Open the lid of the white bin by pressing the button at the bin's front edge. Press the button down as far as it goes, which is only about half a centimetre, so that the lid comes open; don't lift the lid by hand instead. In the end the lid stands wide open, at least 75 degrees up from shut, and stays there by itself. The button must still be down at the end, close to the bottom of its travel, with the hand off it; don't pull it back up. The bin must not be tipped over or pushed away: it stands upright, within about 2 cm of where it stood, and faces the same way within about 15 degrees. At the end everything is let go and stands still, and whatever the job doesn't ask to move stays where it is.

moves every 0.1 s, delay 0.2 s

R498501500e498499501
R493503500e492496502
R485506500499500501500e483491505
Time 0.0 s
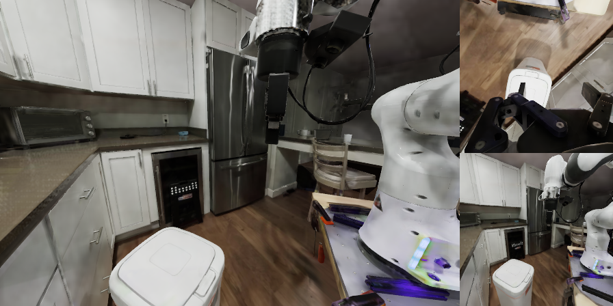C513 R519513323499600503475503403089e637420311

R475511501498500502500e471486508
R465517501497501502500e458481512
R455523502496501501500e443478516
R447530503495502501500e430477519
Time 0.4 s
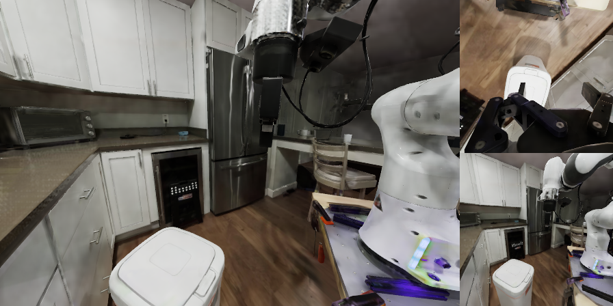C513 R516515323496600503475502403089e634419312

R441539504495503501500e417478522
R437548506495503501500e407483524
R435558508495504501500e399490525
R435568510496505501500e393498526
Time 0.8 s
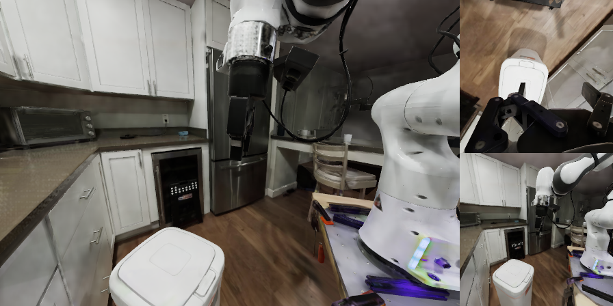C513 R502523325492600499473497404089e618414316

R437577513497505501500e388509525
R441587515498506501500e386520524
R446595519500506501500e387531521
R453601521501506502500e389542519
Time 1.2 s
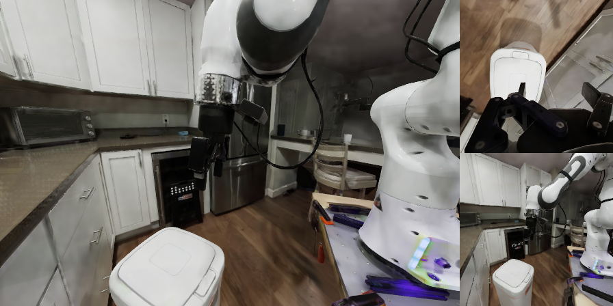C513 R486542328489599495469492405089e591412323

R462606523502506502500e395553517
R471608524503506502500e402562515
R481609524504505502500e411569512
R489607524505504502500e420574509
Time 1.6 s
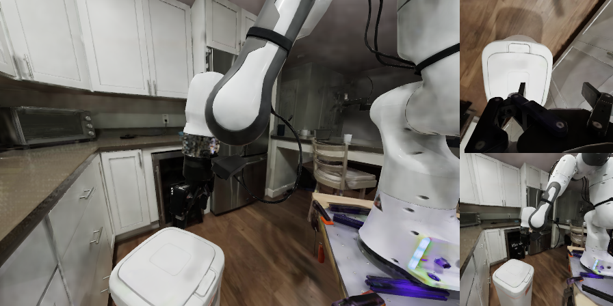C513 R475570335486599496463491407089e561423329

R497602523506503502500e431576507
R504595523506502502500e441576504
R509587521506502502500e452573502
R512577519506501502500e461568500
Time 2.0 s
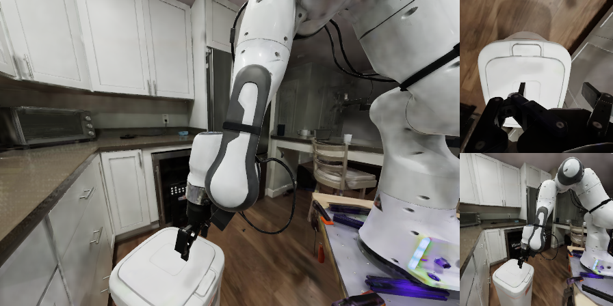C513 R475604343484599502459495409089e537444333

R513566517505500502500e470561498
R512554515505499502500e477552497
R509541512504499502500e484541496
R505527509503500502500e490528496
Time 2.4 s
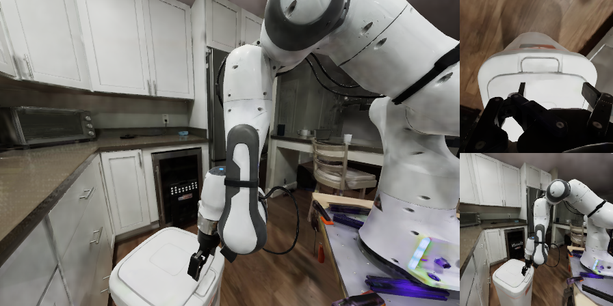C513 R480623347483598505458498409089e527460334

R500514504e494516495
R497505502
R496500501
R497499501
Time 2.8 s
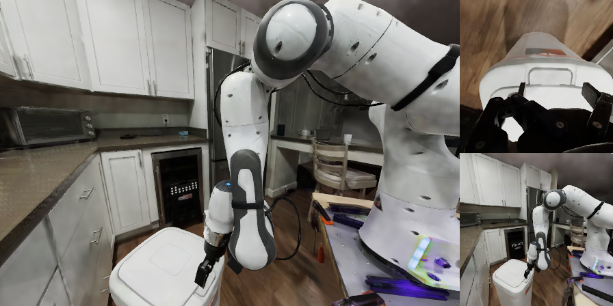C513 R482632349481598508458499409089e524469335

R498499501
hold
hold
hold
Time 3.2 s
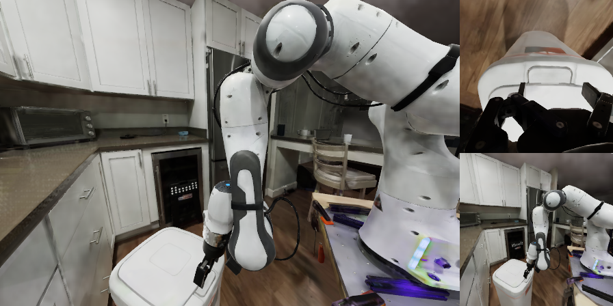C513 R482631349481598508458499409089e524470334

R501505500500500500460
R501511500500501500460
R501516500500501500460
R500519500500502500460
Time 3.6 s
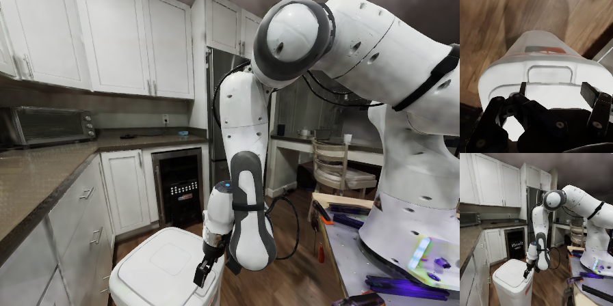C513 R482631349481598509458500409081e524470333

R499519500500501500460
R498518500501501500460
R498515501501501501460
R498513501500501501466
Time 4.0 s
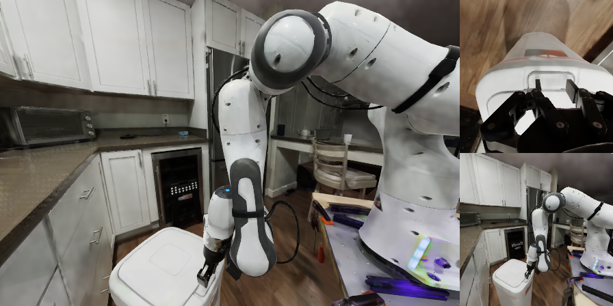C513 R482636349482598509457500410040e523474333

R499511501500501501475
R499510501500501500486
R499509501
R499509501
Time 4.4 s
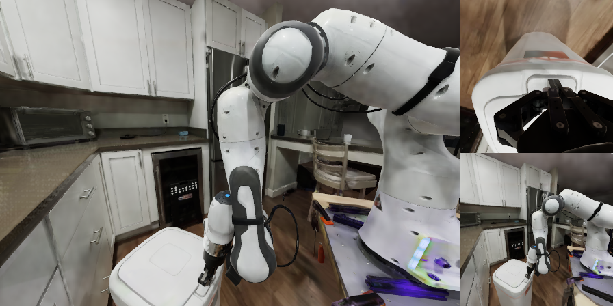C513 R482639349482598509457500410002e522477333

R499509501
R499511501
R499513501
R499515501
R499515501
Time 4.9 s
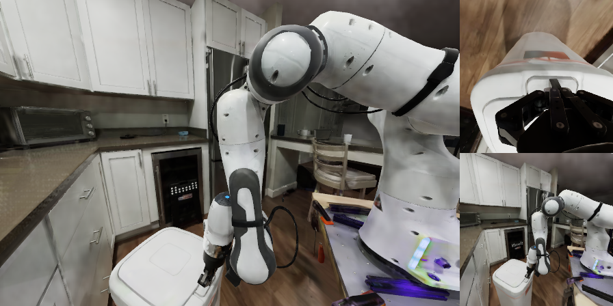C513 R482640349481598509457500410000e522478333

R499515501
R499515501
R499515501
R499514501
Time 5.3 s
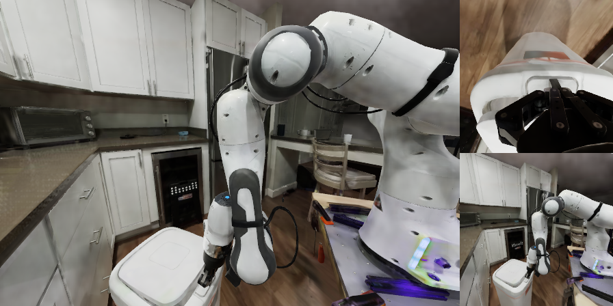C513 R482640349482598509457500410000e522478333

R499514501
R499513501
R499513501
R499512501
